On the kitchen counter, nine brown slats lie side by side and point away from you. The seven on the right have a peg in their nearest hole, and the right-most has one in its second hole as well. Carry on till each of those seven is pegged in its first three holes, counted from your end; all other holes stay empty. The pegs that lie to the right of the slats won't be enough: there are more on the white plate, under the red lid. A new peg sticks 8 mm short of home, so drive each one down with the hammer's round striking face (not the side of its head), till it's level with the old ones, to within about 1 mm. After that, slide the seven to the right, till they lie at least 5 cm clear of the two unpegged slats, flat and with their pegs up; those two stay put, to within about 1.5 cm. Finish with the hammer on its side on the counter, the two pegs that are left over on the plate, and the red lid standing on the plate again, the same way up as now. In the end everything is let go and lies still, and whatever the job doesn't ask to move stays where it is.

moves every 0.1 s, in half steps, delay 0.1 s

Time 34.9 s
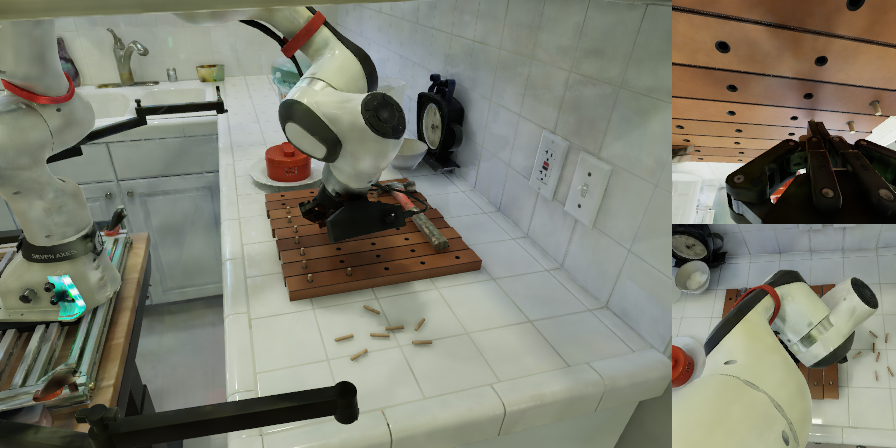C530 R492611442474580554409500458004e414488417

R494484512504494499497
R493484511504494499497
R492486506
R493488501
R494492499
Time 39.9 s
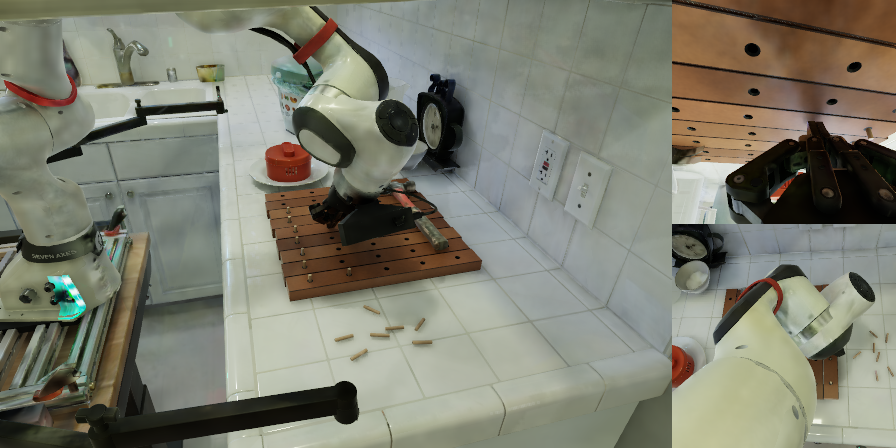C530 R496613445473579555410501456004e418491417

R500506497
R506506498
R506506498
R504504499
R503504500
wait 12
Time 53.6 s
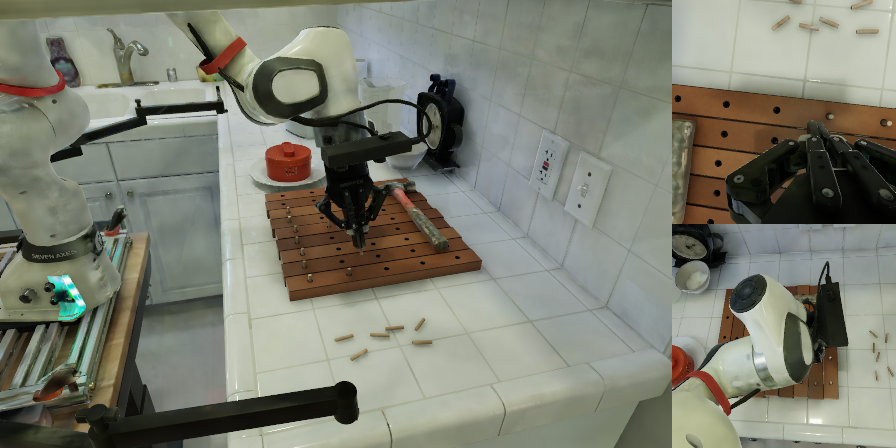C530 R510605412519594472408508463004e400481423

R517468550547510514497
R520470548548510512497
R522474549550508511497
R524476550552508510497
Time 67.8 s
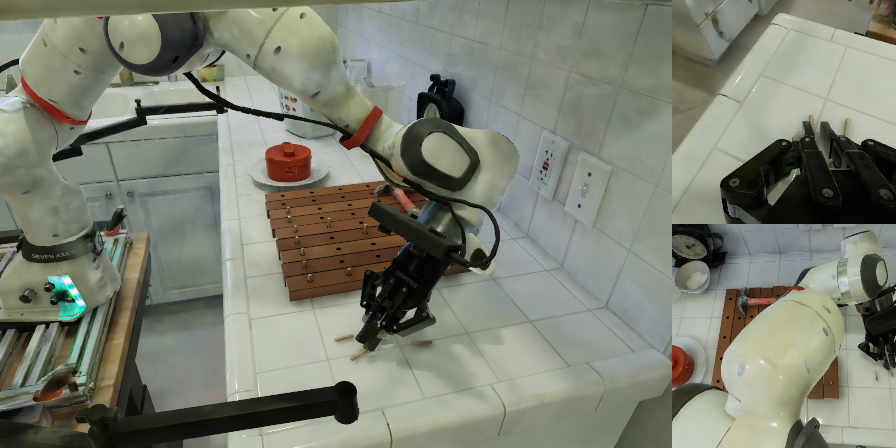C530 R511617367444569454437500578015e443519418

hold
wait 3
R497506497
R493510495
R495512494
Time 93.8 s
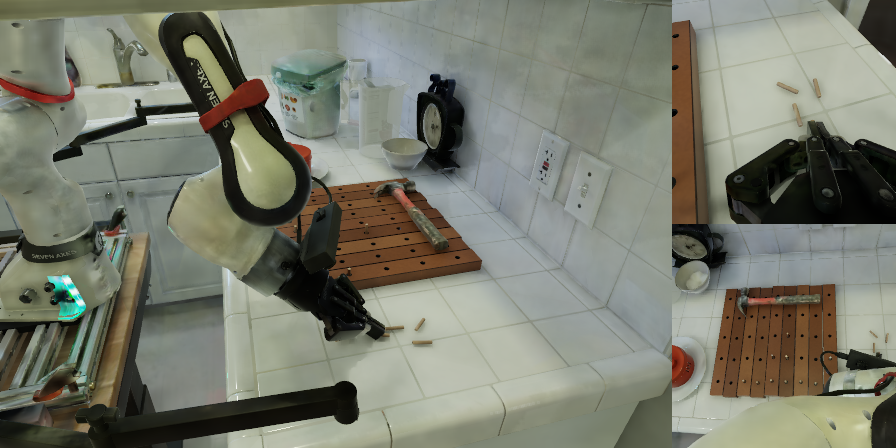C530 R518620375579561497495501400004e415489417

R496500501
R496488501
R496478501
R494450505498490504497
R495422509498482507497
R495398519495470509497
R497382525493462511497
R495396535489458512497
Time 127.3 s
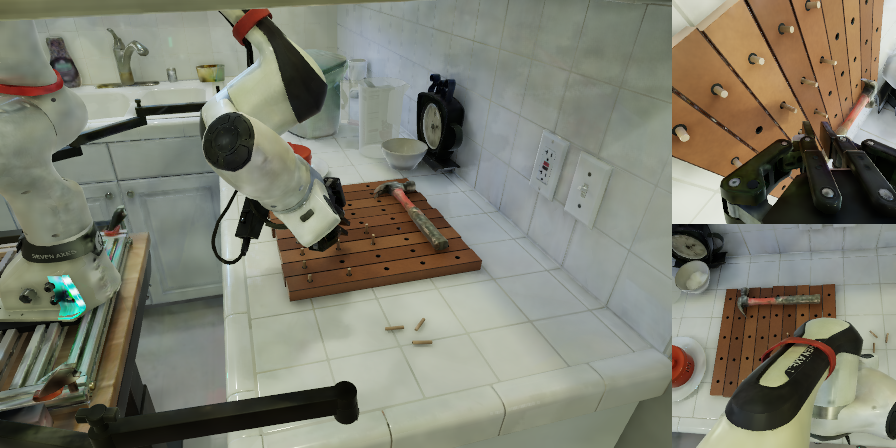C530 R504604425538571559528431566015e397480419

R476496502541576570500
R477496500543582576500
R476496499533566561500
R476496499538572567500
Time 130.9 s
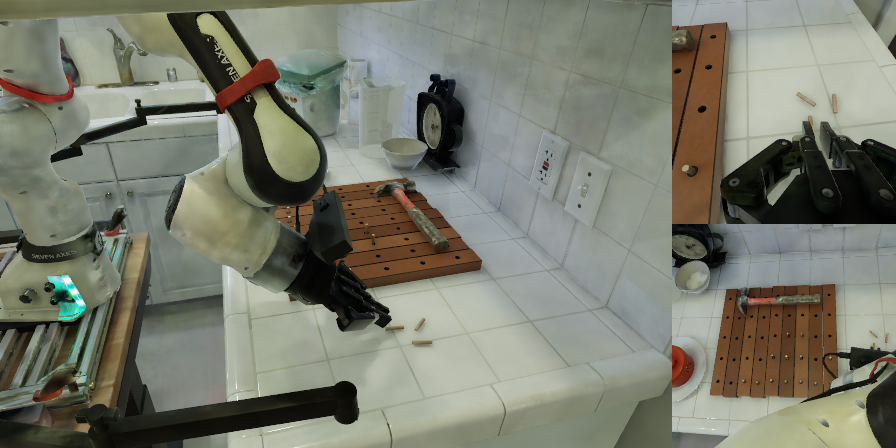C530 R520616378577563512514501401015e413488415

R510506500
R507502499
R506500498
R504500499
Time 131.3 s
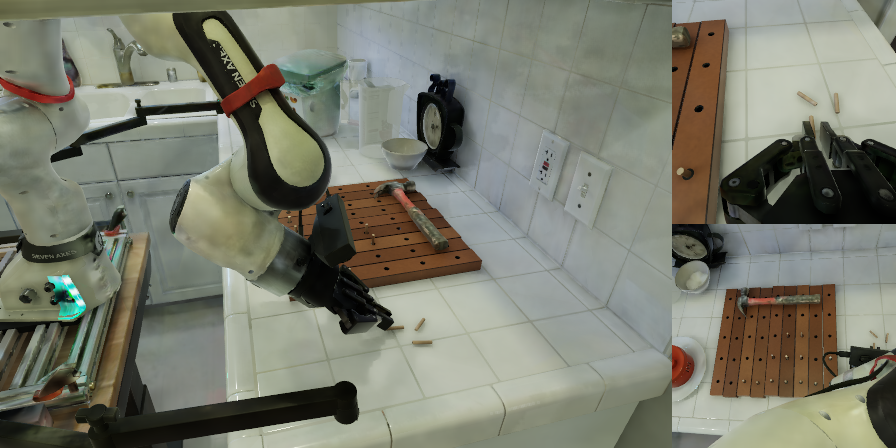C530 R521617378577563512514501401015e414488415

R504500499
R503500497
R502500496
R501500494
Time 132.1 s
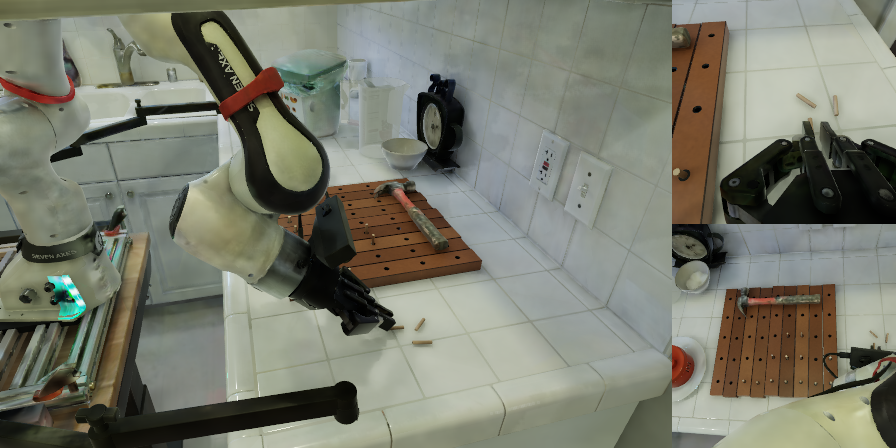C530 R521617378578561512515500401015e415489414

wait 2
R503504503
R507508502
R508512504
R510514502
R510516502
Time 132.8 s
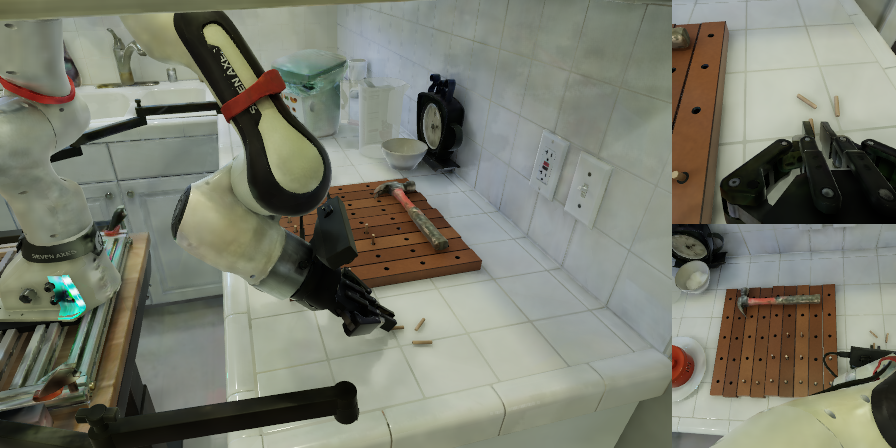C530 R522618378578561512515501401015e416489414

R508514501
R506512501
R504508499
R503504500
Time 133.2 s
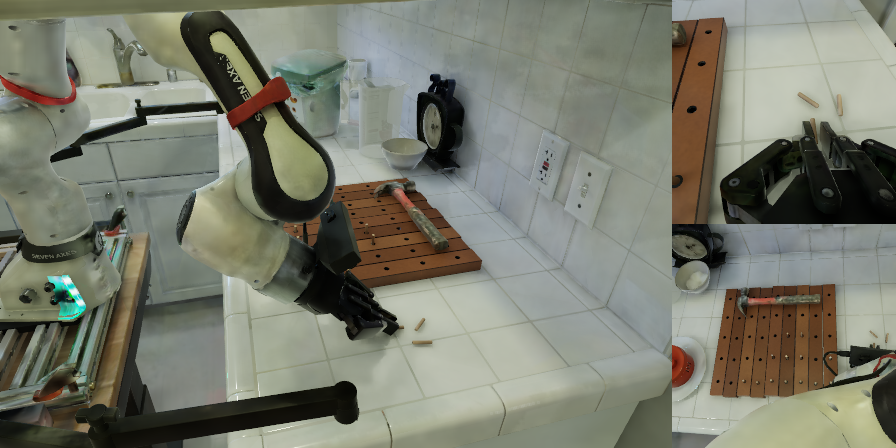C530 R523620378578561512515501401015e417490414

hold
hold
hold
R498502501500500500486
R498502501500500500485
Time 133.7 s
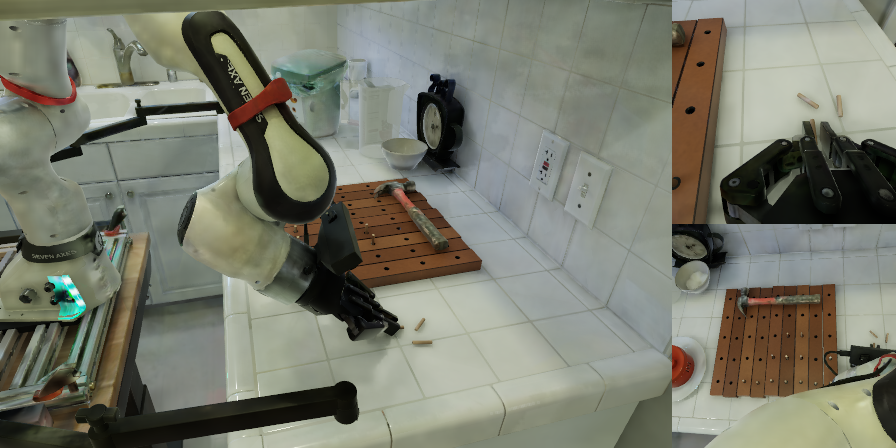C530 R523620378578561512515501401013e418491414

R498502501500500500489
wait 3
R498490501
R498478501
R497450505498492504497
R496422508496482508497
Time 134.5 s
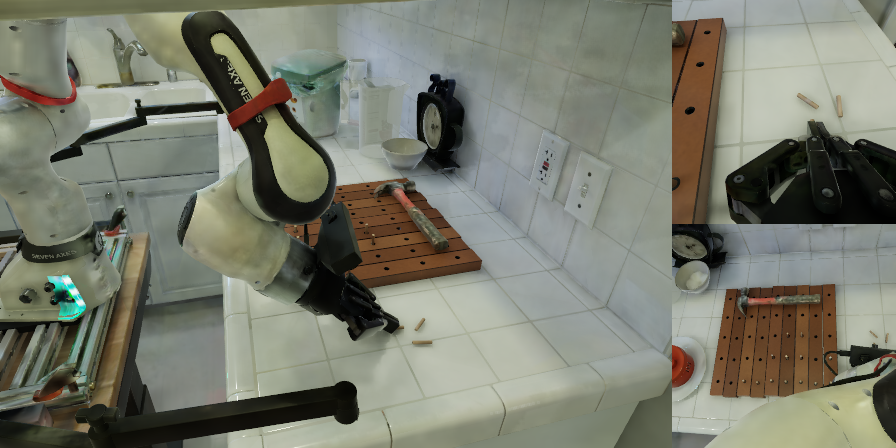C530 R524620378578561512515500401004e417490414

R493400516493470513497
R489386519488464517497
R485402523482464519497
R482424525478464520497
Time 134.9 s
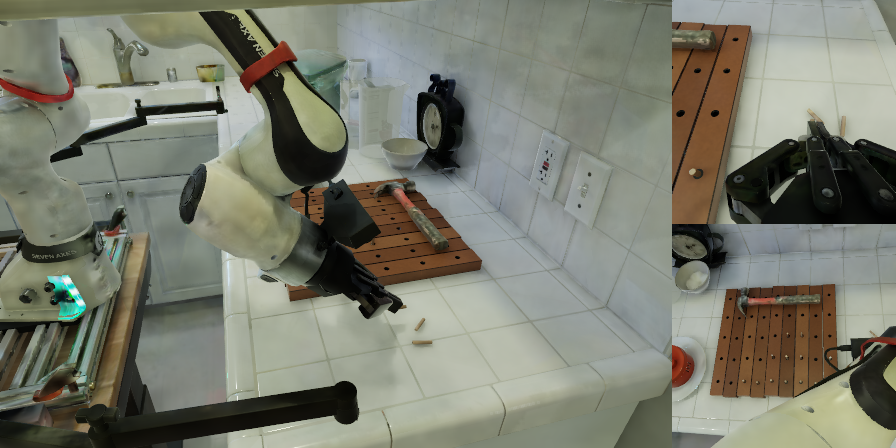C530 R524610381571566523533497405004e412487415

R478452530473466521497
R476472534470466524497
R476482537468466523497
R479484538466466525497
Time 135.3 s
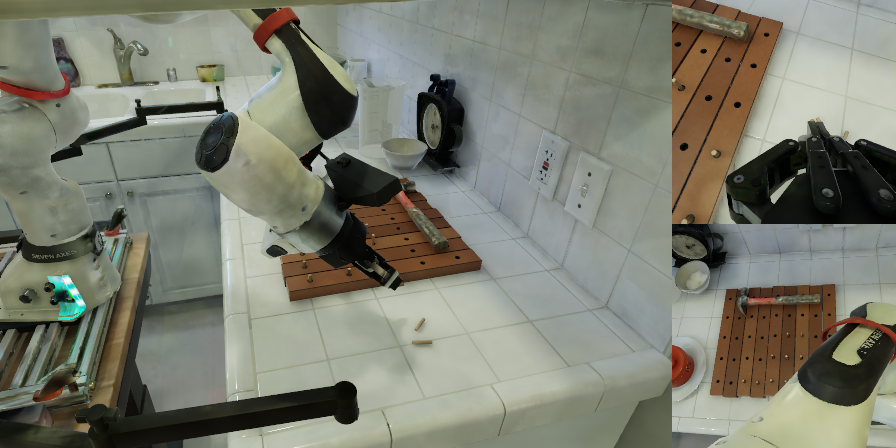C530 R523604385559576527552490415004e407484416

R480480536464468522497
R481478533464470519497
R482476532463470517497
R479476532463472517497
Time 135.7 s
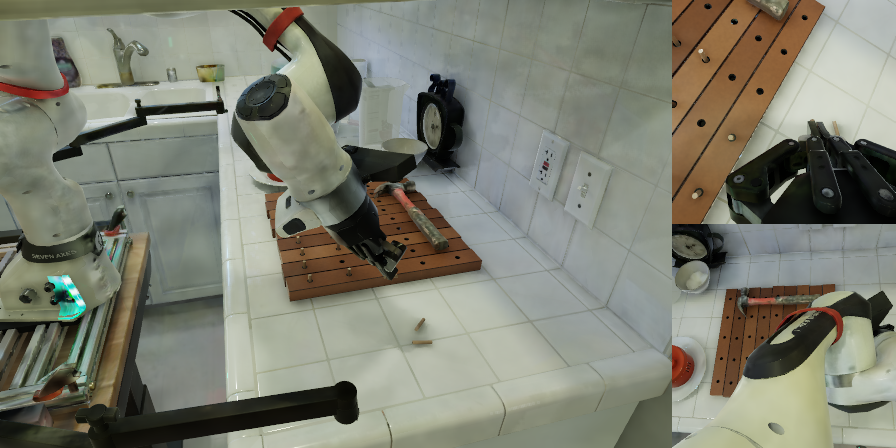C530 R522604391546585525568484428004e406484418

R479476532461472519497
R479476532460472517497
R481476533460472514497
R481476533460472514497
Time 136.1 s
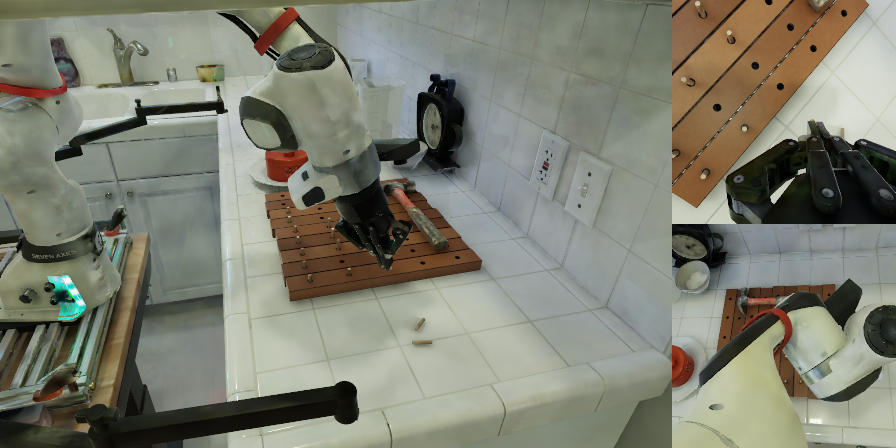C530 R521603397531594513583479448004e405483421

R481476533460474514497
R479476535460474514497
R479476538461474516497
R478476536460474517497
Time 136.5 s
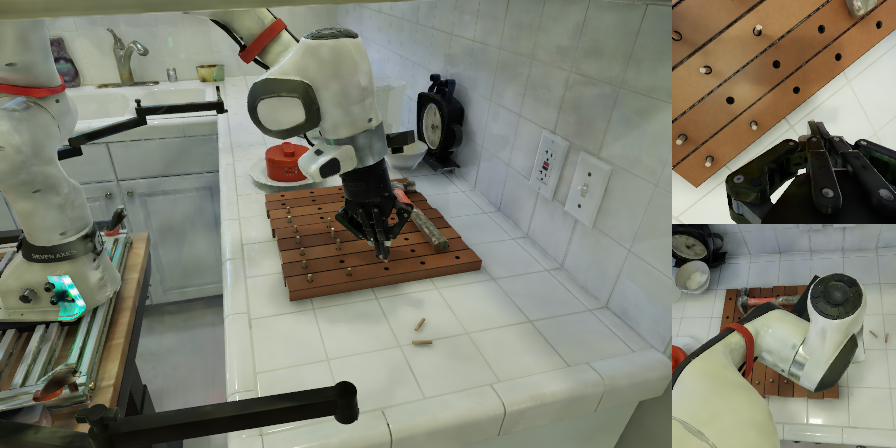C530 R520603403523597497592477467004e404482424

R481474533458474515497
R487472531458474515497
R488472530457474514497
R491472530456474512497
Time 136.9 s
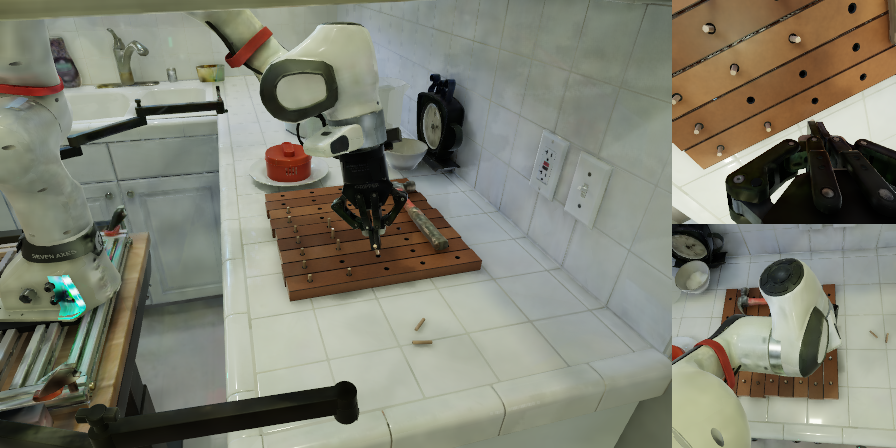C530 R518603410516597481597482487004e404482426

R493474529453474512497
R494476531453474512497
R498478532453474512497
R502482532453474509497
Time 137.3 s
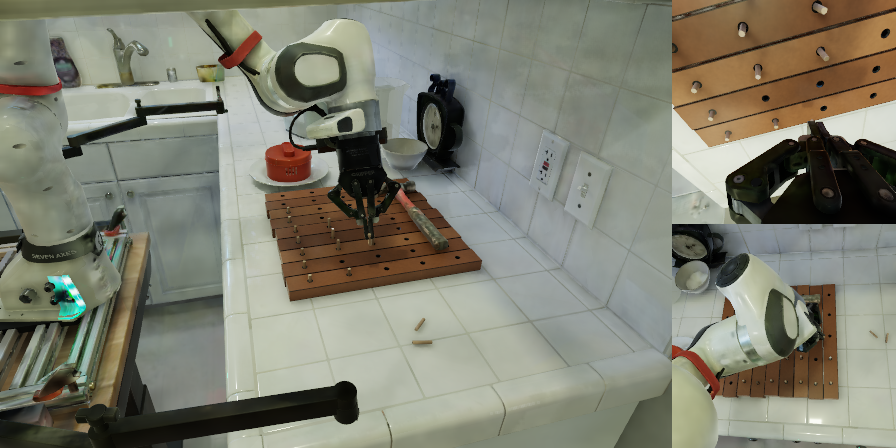C530 R515602415512592463599489506004e404482430

R507496528457476507497
R508506522461480506497
R510506512471488503497
R514506504479492499497
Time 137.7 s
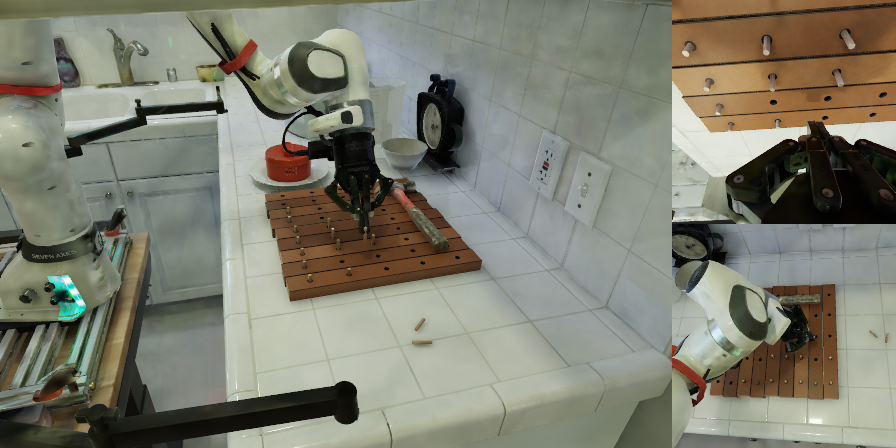C530 R513603421512585449598498519004e405484434

R517504499483494498497
R516502497486496496497
R514500499486496496497
R514496502488496494497
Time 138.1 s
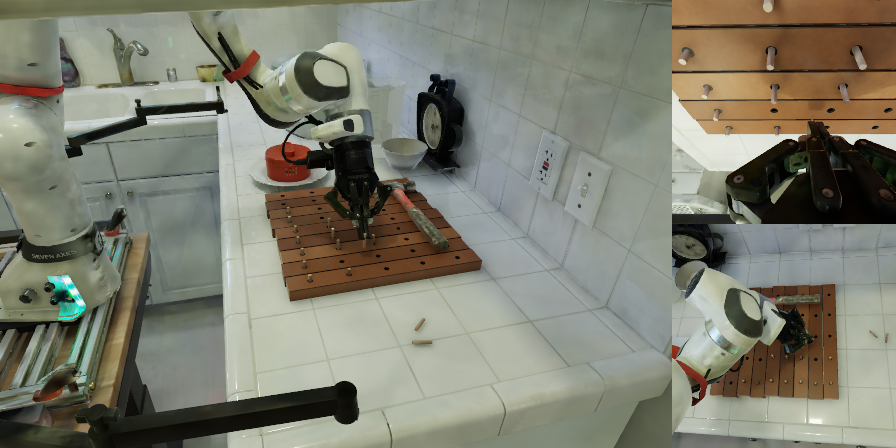C530 R513608422512582444597502524004e409486436

R514496502489498493497
R514498502491498492497
R514498499492500493497
R516494500494500492497
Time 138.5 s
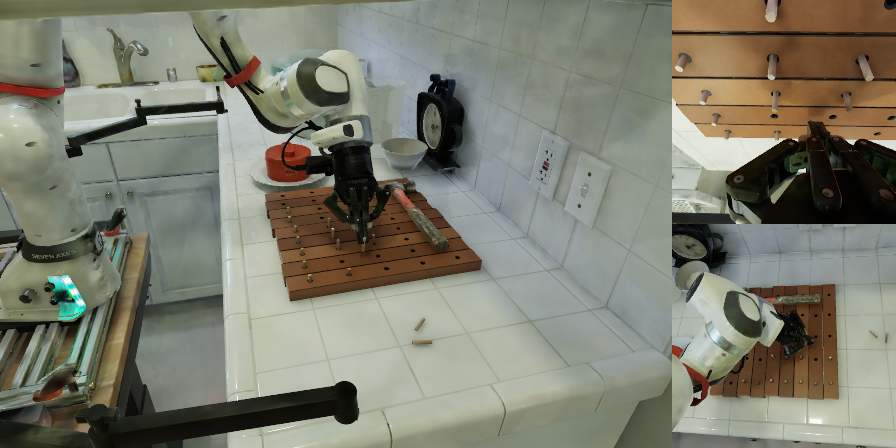C530 R513610422512581442597503525004e410486437

R516488500494500492497
R517484502495498491497
R517482502495498491497
R517482502495498491497
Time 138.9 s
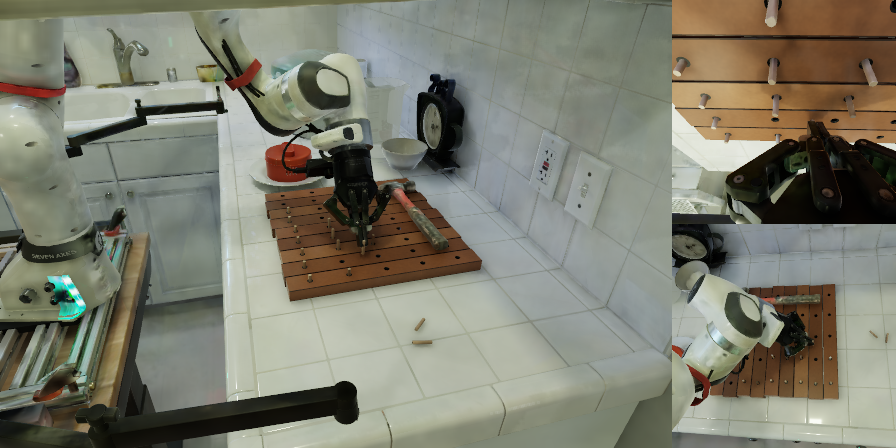C530 R513611421512580442597503524004e411487438

R512486503497500493497
R507490502
R503494500
R499496498
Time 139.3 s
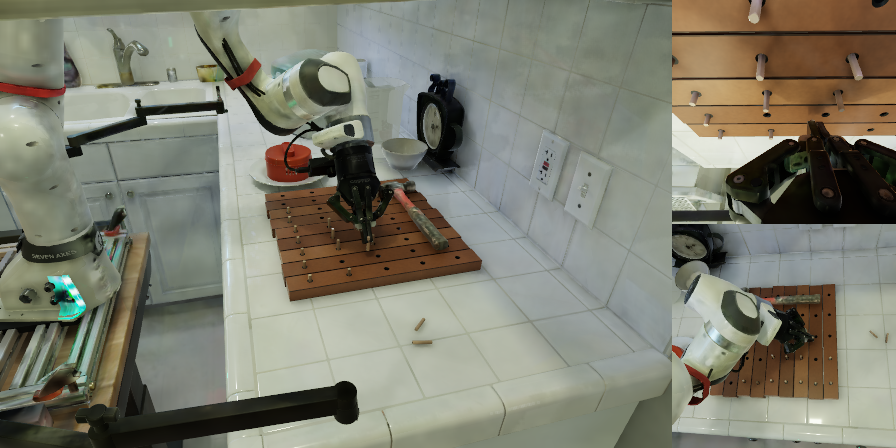C530 R515609422515579441597500525004e411487438

R497498497
R497498497
R497498497
R497498497
R497498497
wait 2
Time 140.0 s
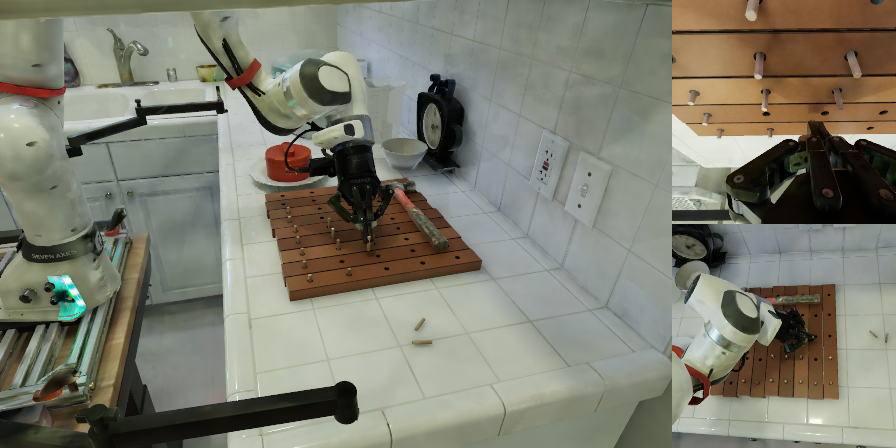C530 R515609422515579440597500524004e411487438

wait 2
R503504500
R510508500
R511508501
R516512500
R521516501
R523520500
R526522500
R526524500
R524524501
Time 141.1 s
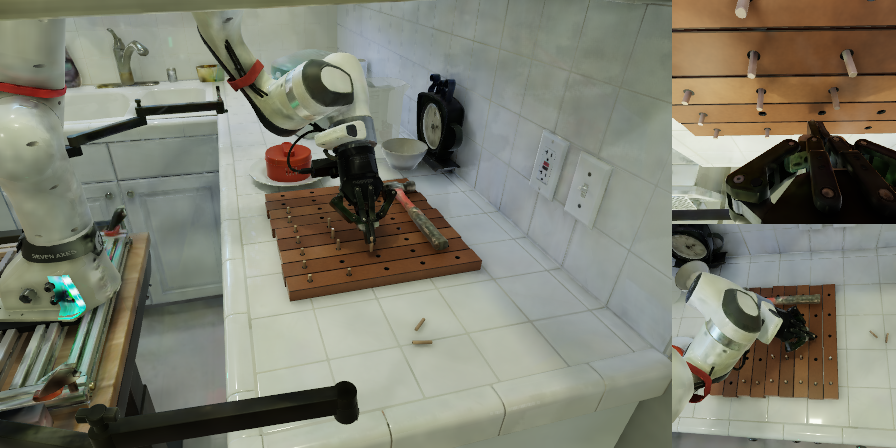C530 R516609422515578440597500524004e412488439

R522522502
R520520502
R517516502
R514516502
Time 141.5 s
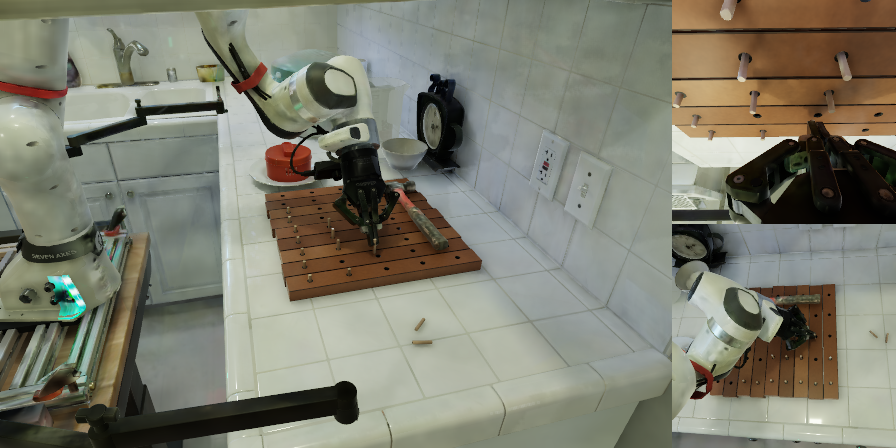C530 R518610421515578439597500524004e414489439

R513516500
R511514501
R508512501
R505510503
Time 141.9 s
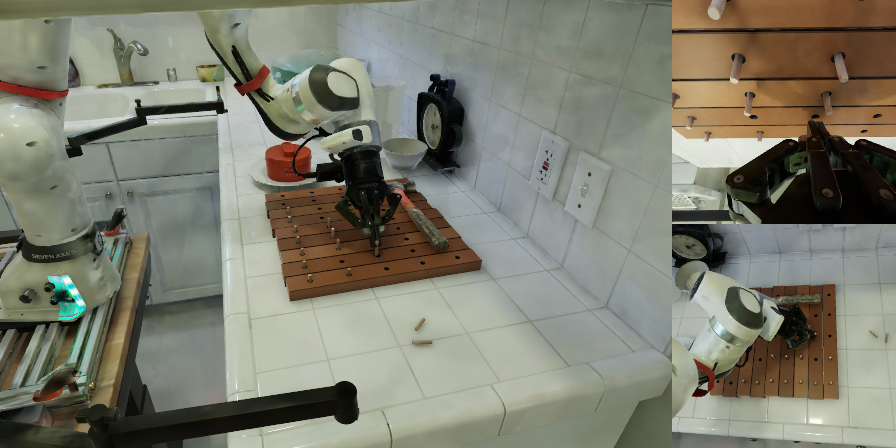C530 R519611421515578439597500524004e415489440

R502506506
R499502506
R498500504
hold
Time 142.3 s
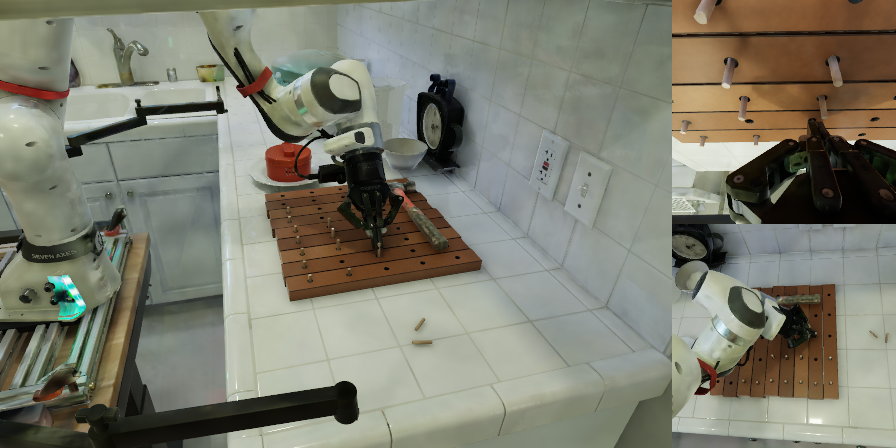C530 R520612421515579440597500524004e416490440

hold
hold
R497502503
R494506502
R493508503
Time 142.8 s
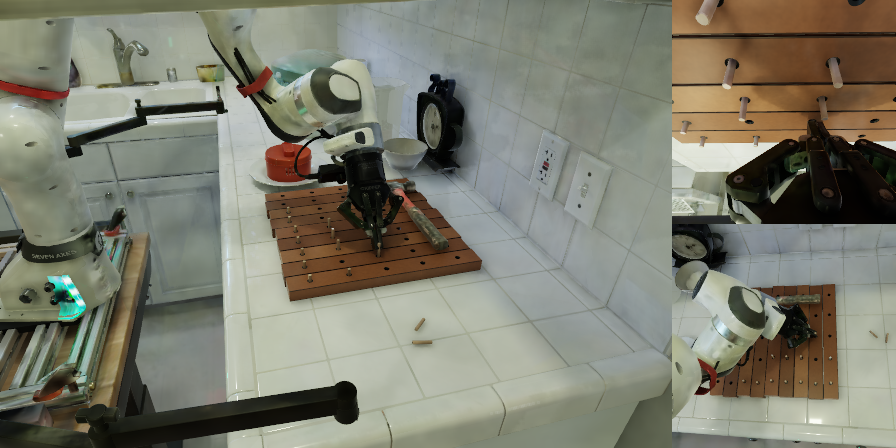C530 R520613422515579440597500524004e416490440

R490512503
R490512503
R490512503
R495510504
R501508502
R504506502
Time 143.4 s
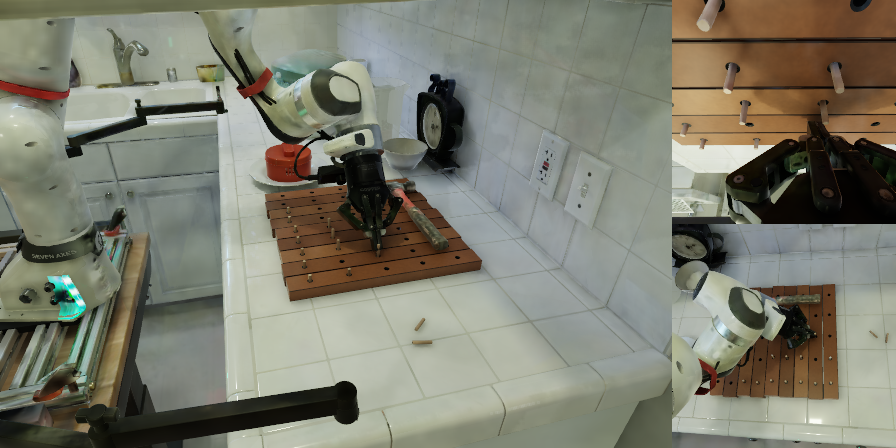C530 R520613422515579440597501525004e416490440

R503502500
R502500499
hold
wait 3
R502498499500500500514
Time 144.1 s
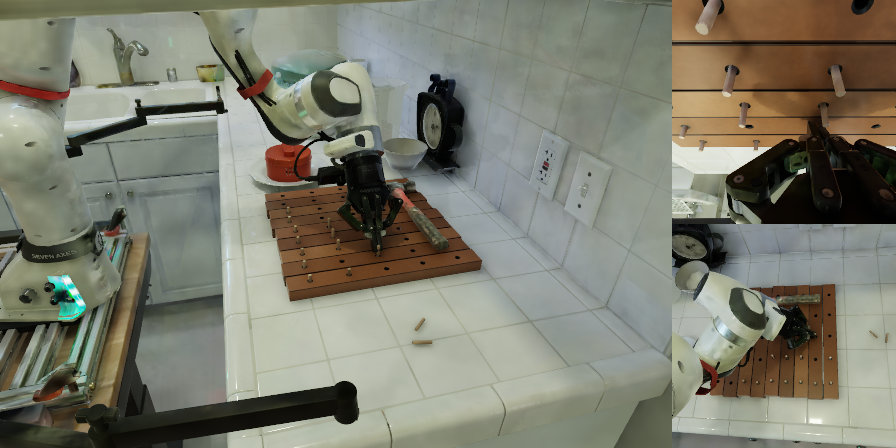C530 R520614422515579440597501525004e416491440

R502498499500500500511
R502498499500500500509
hold
R500484500
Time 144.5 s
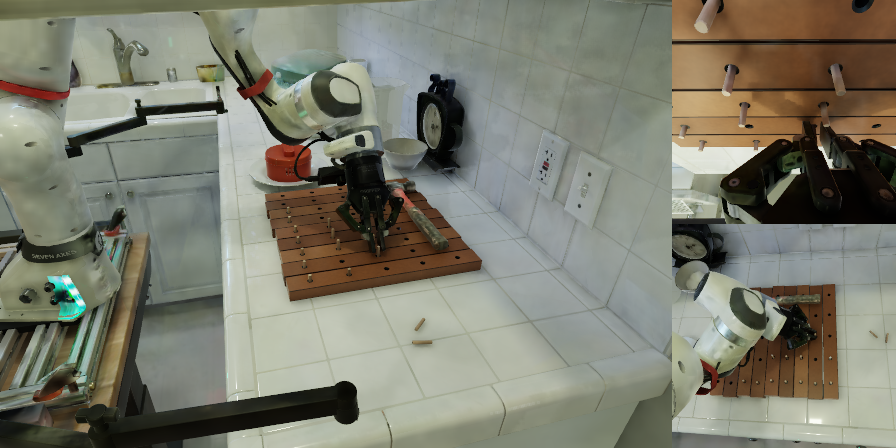C530 R520614422515579440597501525015e416491440

R500470500
R500444500
R494418499
R489428496491464530500
R483446495482426558500
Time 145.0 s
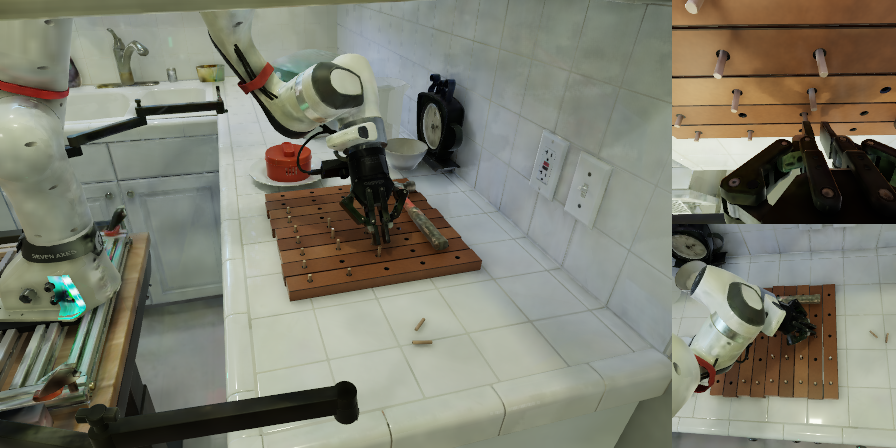C530 R522610422516579441597499525015e415490440

R481470495475398581500
R479484493473390588500
R480490491478416569500
R481488489477412570500
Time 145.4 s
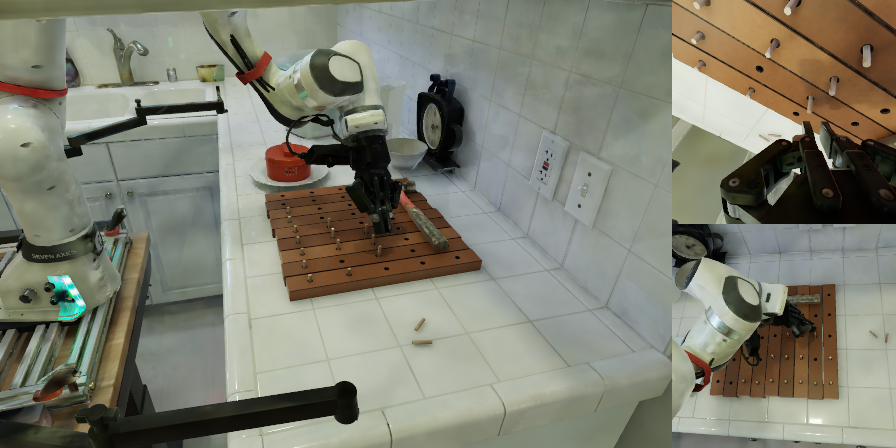C530 R522605423517579442573530561015e413488438

R482486491475402577500
R484486493472390584500
R485484491477416564500
R487482490476412566500
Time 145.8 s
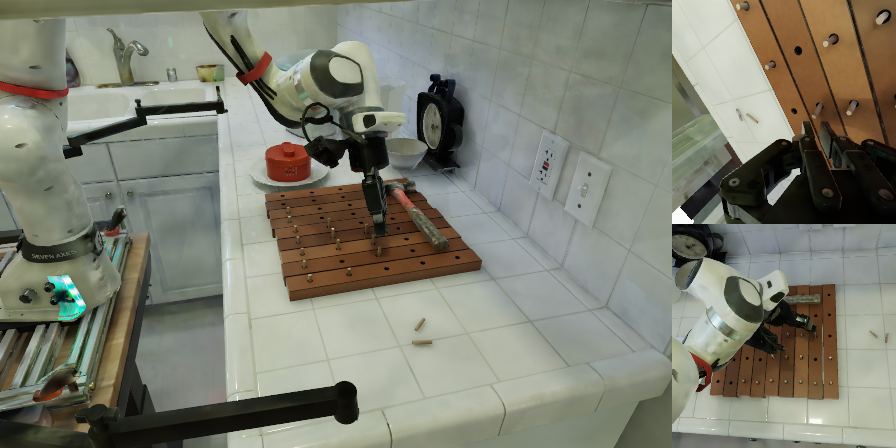C530 R521606423516580442514556582015e413488436

R488480489472400574500
R488480489471390582500
R489478486476416563500
R492478486475412564500
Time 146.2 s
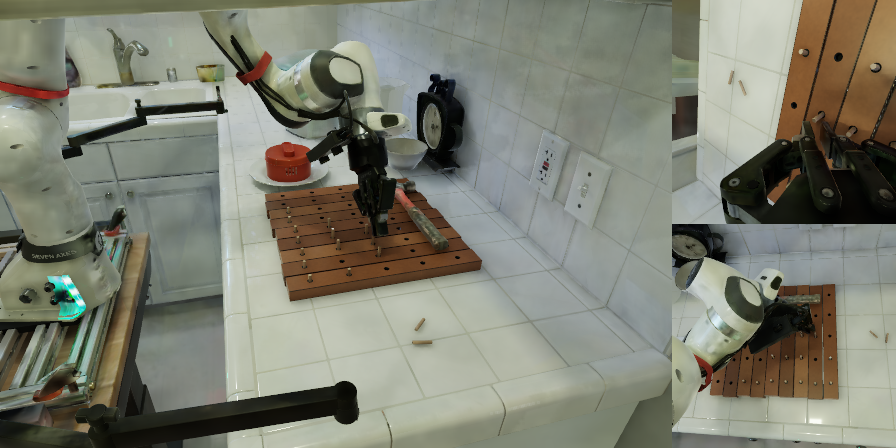C530 R521606424516580443455558568015e413488435

R492478486474400573500
R499480473478426562500
R506478457482460548500
R520476435487490538500
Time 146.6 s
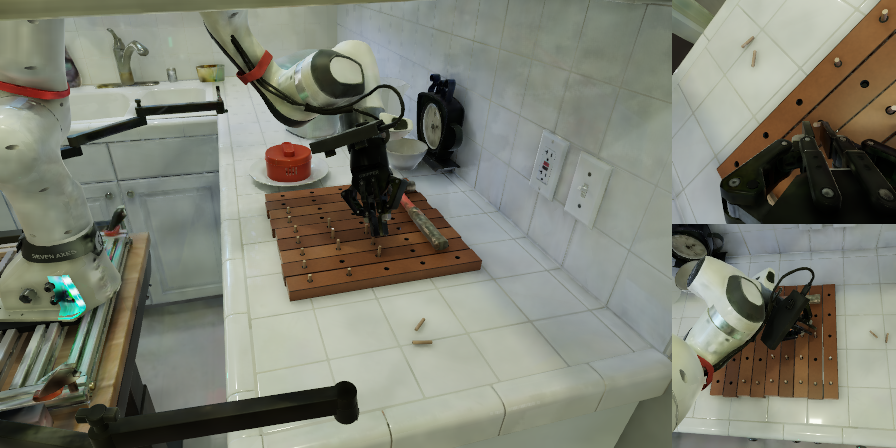C530 R520606423516581443419543539015e413488435

R533478422490508536500
R534486434493512529500
R540494432494514528500
R543500429494516528500
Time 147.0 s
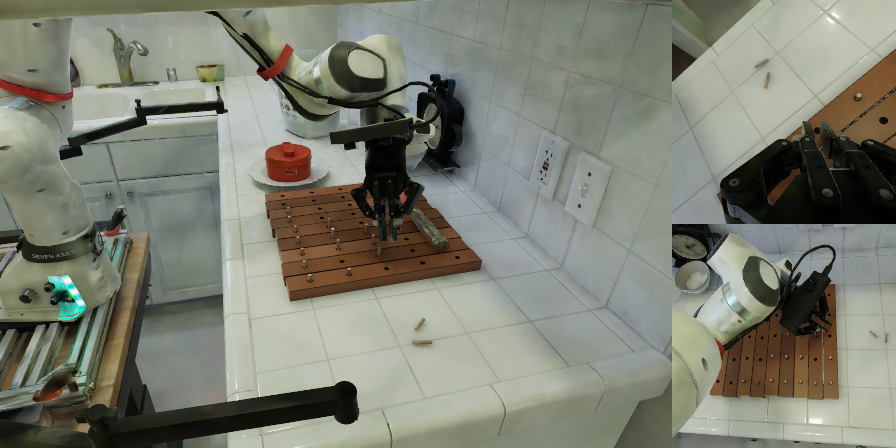C530 R523602413504580440411531535015e418490433

R540500435493516526500
R545506428493518526500
R547512424493518529500
R545514428493516526500
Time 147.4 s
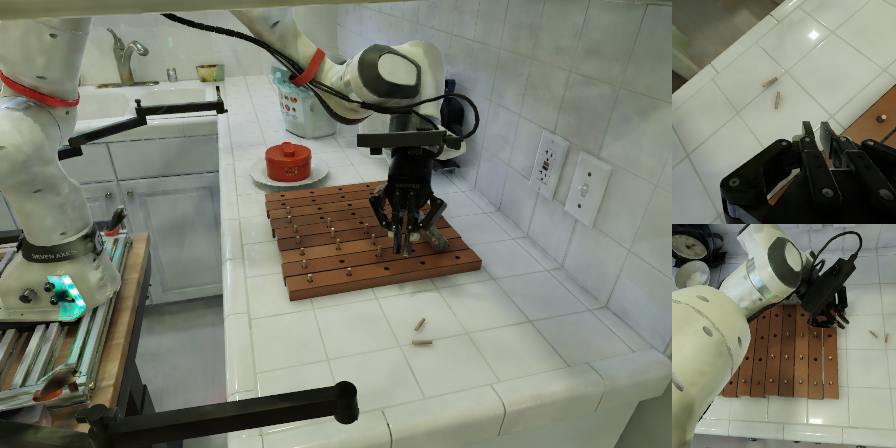C530 R528602401488578439411519542015e428499432

R546526430493518529500
R544532437492520532500
R539528456493518526500
R536534468493514521500
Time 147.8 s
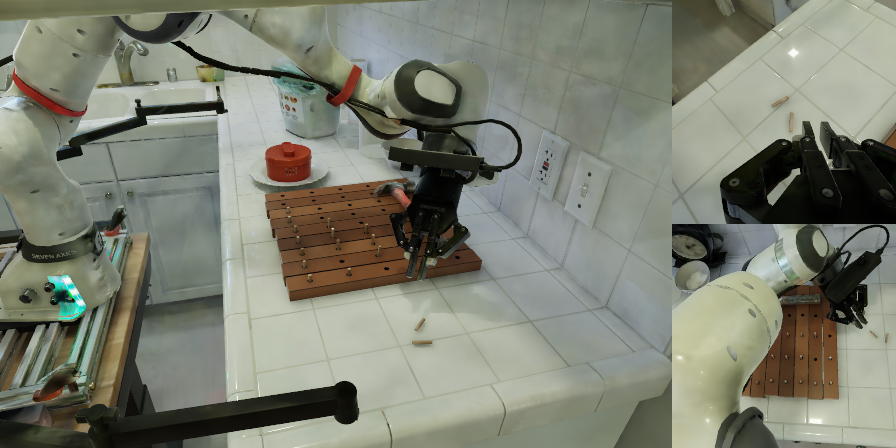C530 R532606390473575439413508549015e439512430

R532534479494512518500
R526524487494510515500
R517518489495506509500
R510514490495504504500
